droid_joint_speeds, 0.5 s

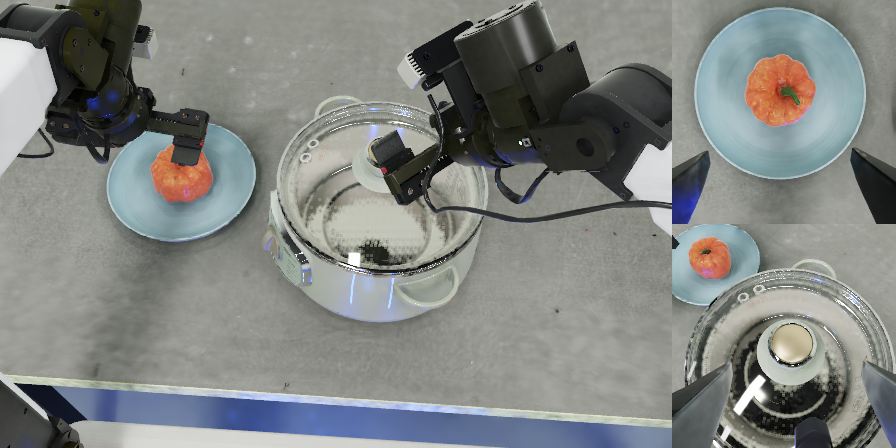R joints 43 82 83 -47 2 0, 302 -42 250, 51 44 -74, 65 -76 0, 81. L joints -8 90 78 -58 0 1, 354 253 149, 33 -4 -94, -14 -99 -1, 87. Camera -114 14 753, 53 3 -85, 6 -100 1

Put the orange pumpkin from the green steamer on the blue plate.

[0.01, -0.04, 0.07, -0.10, 0.01, 0.01, 0.00, 0.00, 0.00, 0.00, 0.00, 0.00, 0.00, 0.00]
